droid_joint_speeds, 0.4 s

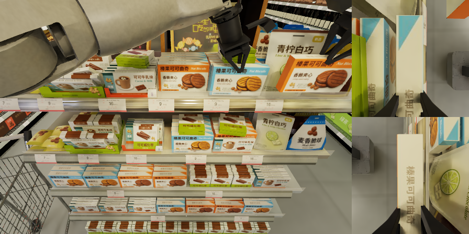R joints -118 -64 94 87 -29 -28 95, 591 -316 149, 10 43 -90, 99 0 10, 21. L joints 110 17 -93 -68 43 50 72, 664 -129 96, 4 -41 -91, -100 0 -5, 21. Torso joints -219. Base. Head 0 36. Camera 155 59 281, 81 0 -59, 0 -100 0

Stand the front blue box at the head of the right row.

[0.00, 0.00, 0.00, 0.00, 0.00, 0.00, 0.00, 0.82, -0.02, -0.02, 0.00, 0.02, 0.00, 0.00, -0.03, 0.82, 0.000, 0.000, 0.000, 0.000, 0.00, 0.00]
